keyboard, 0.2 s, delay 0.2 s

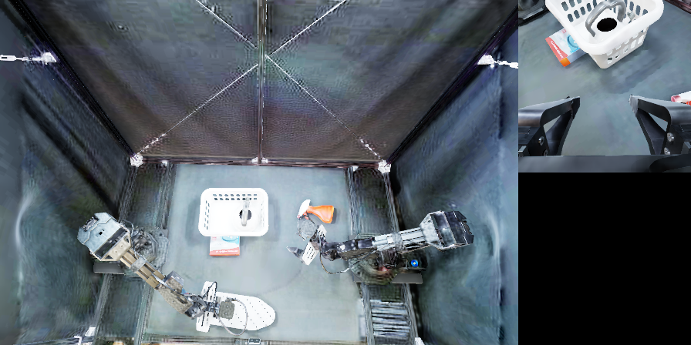R 137 1108 253, -66 68 32, 55 15 82, 62. L -134 1160 25, 39 92 -3, 12 -2 99, 10. Camera 1244, 1 90 44, 100 -1 0

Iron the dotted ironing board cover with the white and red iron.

L> s1 x10
